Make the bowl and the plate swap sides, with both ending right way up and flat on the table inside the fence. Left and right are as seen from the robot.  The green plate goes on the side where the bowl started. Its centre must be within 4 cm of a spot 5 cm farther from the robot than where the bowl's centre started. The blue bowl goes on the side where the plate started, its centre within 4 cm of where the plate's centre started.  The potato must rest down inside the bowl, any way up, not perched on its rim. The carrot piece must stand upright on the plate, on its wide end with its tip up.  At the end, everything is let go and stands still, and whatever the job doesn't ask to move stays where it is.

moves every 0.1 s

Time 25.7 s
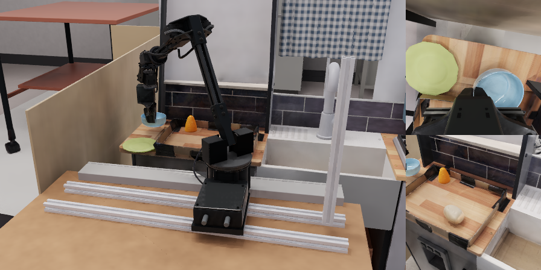C522 R464605538500600501497501400004

R497511501
R497511500
R498511501
R498511501
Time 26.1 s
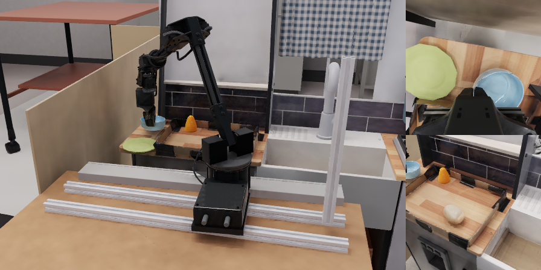C522 R463608538500600500497500400004

R499510500
R499507500
R499504500
R499504500
R499504500
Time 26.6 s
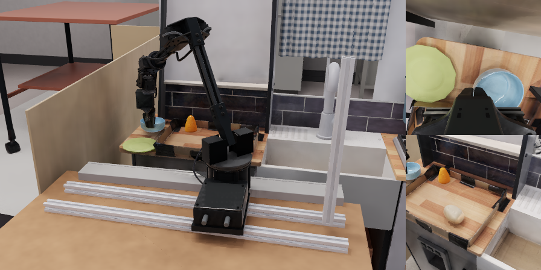C522 R463609538500600501497501400004

R499504499
R499503500
hold
hold
